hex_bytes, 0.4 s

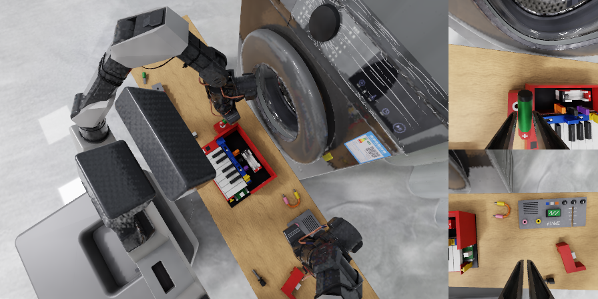R 199 677 -118, 0 100 0, 52 0 -85, 0. L 6 714 281, 11 99 -9, 57 -14 -81, 16. Camera 1167, 0 97 23, 100 0 0

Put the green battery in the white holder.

800800800800800800FF180F8437F87C9802755FC4
